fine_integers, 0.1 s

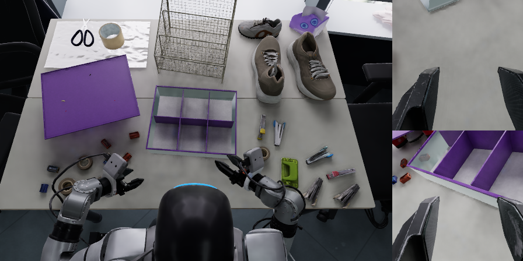R 242 -83 106, 65 67 -37, 48 -73 -48, 47. L 204 184 53, 45 -59 -67, -61 -75 25, 47. Camera -2 7 851, 41 -1 -91, 1 -100 1
24177,-8280,10610,-21295,-2764,-11359,4704,20431,18426,5250,23949,-7125,8961,4669

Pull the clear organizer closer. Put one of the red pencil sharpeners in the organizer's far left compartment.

25975,-7678,11075,-22942,-2339,-11751,4608,22009,20429,5795,24645,-7472,9170,4589
